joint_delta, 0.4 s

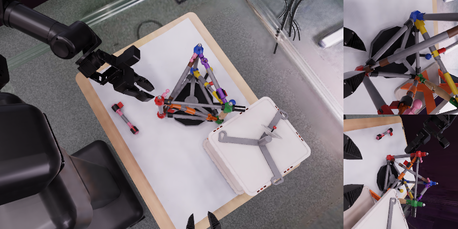R joints -66 -116 96 -124 -58 -17 46, 297 -304 272, 37 81 -45, 91 -41 1, 40. L joints -29 74 -54 -133 96 27 27, 376 126 133, 49 -51 -71, -44 -84 31, 33. Camera 270 -193 1102, 13 21 -97, 85 -53 0

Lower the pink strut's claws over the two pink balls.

R500500500500500500500501 L457505485491400644400506
